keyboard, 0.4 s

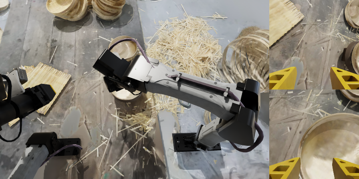R -57 531 255, -28 87 39, 88 7 48, 39. L -291 483 175, 15 77 62, 86 -41 31, 41. Camera 698, 3 93 38, 100 -3 0

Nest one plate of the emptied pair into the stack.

R> d40 r3 w24 k4 q1 j5
